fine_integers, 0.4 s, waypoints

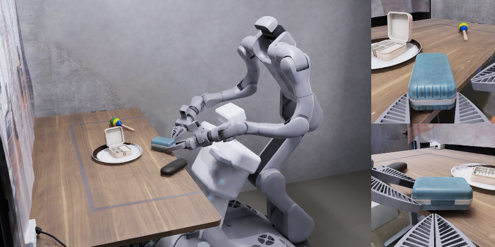R 463 -160 30, 68 63 -37, 68 -73 1, 0. L 498 -74 27, 61 -67 -42, -74 -68 1, 70. Camera 1062 1688 834, -32 -88 -34, -94 34 0
46338,-16014,3018,-21470,-8544,-14618,0,49804,-7382,2721,21398,-9349,13582,6972

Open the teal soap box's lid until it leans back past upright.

47160,-15511,2682,-21516,-8533,-14609,0,49810,-7309,2012,21436,-9329,13616,2920
